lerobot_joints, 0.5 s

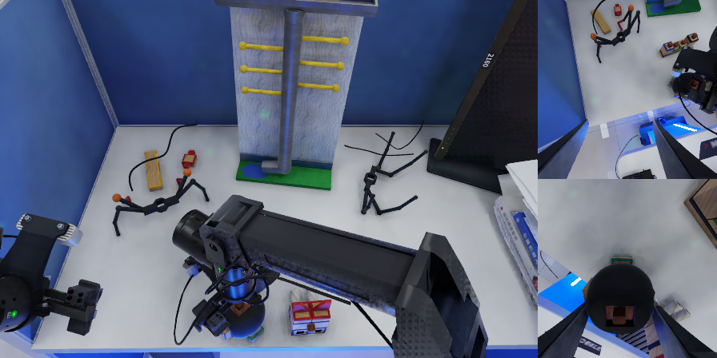R joints 53 124 105 -69 2 10, 250 38 62, 0 0 -100, 70 -72 0, 76. L joints -12 50 60 -64 1 5, 222 266 216, 55 -16 -82, -28 -96 0, 80. Camera -2 2 703, 65 -3 -76, -3 -100 1
{"right_j1.pos": 53.1, "right_j2.pos": 123.6, "right_j3.pos": 104.9, "right_j4.pos": -69.0, "right_j5.pos": 2.3, "right_j6.pos": 10.4, "right_grip.pos": 87, "left_j1.pos": -12.4, "left_j2.pos": 50.4, "left_j3.pos": 59.8, "left_j4.pos": -63.8, "left_j5.pos": 0.7, "left_j6.pos": 5.2, "left_grip.pos": 92}

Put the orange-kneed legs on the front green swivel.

{"right_j1.pos": 53.1, "right_j2.pos": 123.2, "right_j3.pos": 107.9, "right_j4.pos": -72.5, "right_j5.pos": 2.3, "right_j6.pos": 10.4, "right_grip.pos": 100, "left_j1.pos": -9.9, "left_j2.pos": 66.7, "left_j3.pos": 70.4, "left_j4.pos": -63.0, "left_j5.pos": 6.5, "left_j6.pos": 18.6, "left_grip.pos": 62}
